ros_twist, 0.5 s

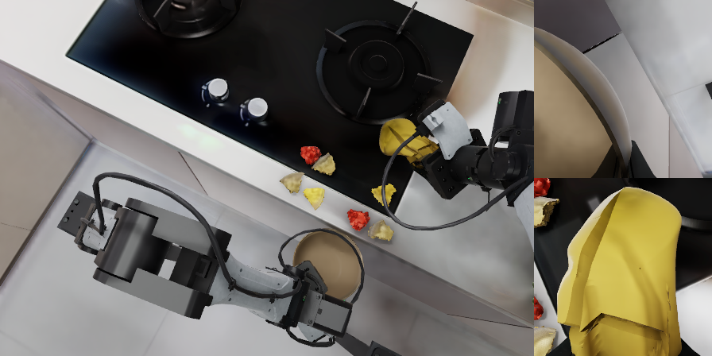R 347 -140 119, 17 43 -89, 90 -43 -4, 35. L 78 -50 -70, 23 -10 -97, -83 50 -25, 5. Camera 44 10 813, 22 11 -97, 44 -90 0

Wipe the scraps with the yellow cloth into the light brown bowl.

right_twist: {linear: {x: 0.001, y: -0.001, z: -0.002}, angular: {x: 0.01, y: 0.01, z: 0.00}}
right_gripper: {position: 0.031}
left_twist: {linear: {x: 0.001, y: 0.000, z: -0.001}, angular: {x: -0.01, y: -0.01, z: 0.00}}
left_gripper: {position: 0.001}
